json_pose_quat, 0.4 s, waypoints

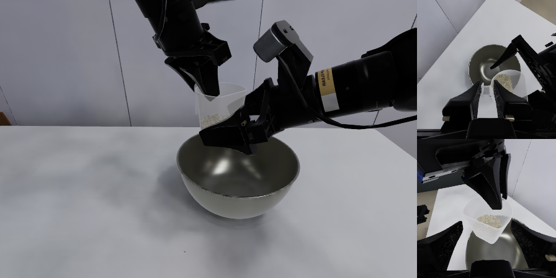R 326 -26 180, 36 83 -42, 91 -40 -2, 100. L 365 3 217, 25 -36 -90, -81 -58 1, 24. Camera 13 -3 327, 87 0 -50, 1 -100 1
{"right": {"position": [0.326, -0.026, 0.180], "rotation": [0.302, -0.709, -0.456, -0.445], "gripper": 0.100}, "left": {"position": [0.365, 0.003, 0.217], "rotation": [0.107, 0.867, -0.444, 0.197], "gripper": 0.024}}

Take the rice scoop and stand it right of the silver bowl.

{"right": {"position": [0.330, -0.018, 0.176], "rotation": [0.297, -0.710, -0.453, -0.450], "gripper": 0.052}, "left": {"position": [0.364, 0.003, 0.215], "rotation": [0.107, 0.868, -0.445, 0.194], "gripper": 0.000}}
